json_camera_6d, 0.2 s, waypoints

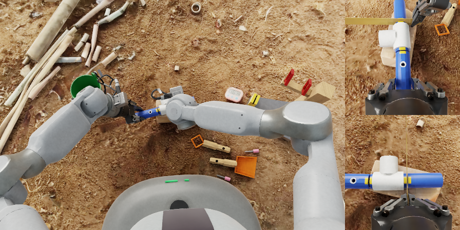R 27 -9 1191, -1 2 100, 96 -29 1, 2. L -117 1 1201, 47 14 87, 25 93 -28, 32. Camera 1255, 0 -26 -97
{"right": {"position": [0.027, -0.009, 1.191], "rotation": [-0.286, -0.958, 0.017, 0.958, -0.286, 0.013], "gripper": 0.002}, "left": {"position": [-0.117, 0.001, 1.201], "rotation": [0.847, -0.351, -0.400, 0.252, 0.926, -0.281], "gripper": 0.032}}

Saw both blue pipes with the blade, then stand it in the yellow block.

{"right": {"position": [0.027, -0.009, 1.191], "rotation": [-0.285, -0.958, 0.017, 0.958, -0.285, 0.012], "gripper": 0.000}, "left": {"position": [-0.117, 0.001, 1.201], "rotation": [0.847, -0.351, -0.399, 0.252, 0.926, -0.280], "gripper": 0.000}}
